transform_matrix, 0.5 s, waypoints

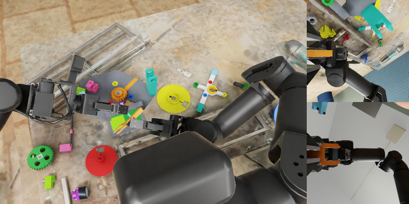R 317 -5 249, 24 85 47, -58 -26 77, 13. L 355 19 286, -20 -86 -48, -59 -28 75, 41. Camera 12 44 877, 48 -18 -86, -35 -94 0
right matrix: -0.776 -0.581 0.244 0.317 0.463 -0.264 0.846 -0.005 -0.428 0.770 0.474 0.249; gripper: 0.013
left matrix: 0.778 -0.594 -0.205 0.355 -0.438 -0.278 -0.855 0.019 0.451 0.755 -0.476 0.286; gripper: 0.041

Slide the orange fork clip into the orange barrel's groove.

right matrix: -0.768 -0.594 0.237 0.319 0.466 -0.266 0.844 -0.006 -0.438 0.759 0.482 0.247; gripper: 0.000
left matrix: 0.778 -0.594 -0.203 0.355 -0.436 -0.279 -0.856 0.019 0.452 0.754 -0.476 0.286; gripper: 0.040
